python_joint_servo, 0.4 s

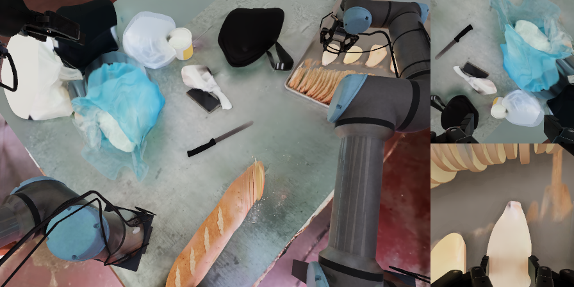R joints 90 -10 23 -103 -90 13, 899 -235 17, 0 0 -100, 24 97 -1, 52. L joints 73 -126 113 -102 -82 -16, 369 424 539, 45 1 -89, -2 100 0, 88. Camera 60 -13 892, 35 19 -92, 22 -97 -11
right.servo_j([1.565, -0.172, 0.394, -1.789, -1.576, 0.234])
right.gripper.move(0.052)
left.servo_j([1.278, -2.206, 1.967, -1.783, -1.432, -0.282])
left.gripper.move(0.088)

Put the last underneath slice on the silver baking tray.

right.servo_j([1.565, -0.174, 0.400, -1.793, -1.576, 0.235])
right.gripper.move(0.053)
